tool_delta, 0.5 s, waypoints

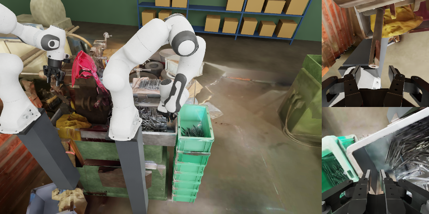R 67 918 918, 10 99 3, -87 8 48, 17. L -668 637 969, -29 91 -29, 94 21 -27, 50. Camera 1117, 0 65 76, 100 -1 0

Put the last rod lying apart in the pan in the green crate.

R518549513491498478500 L500500500499501500500
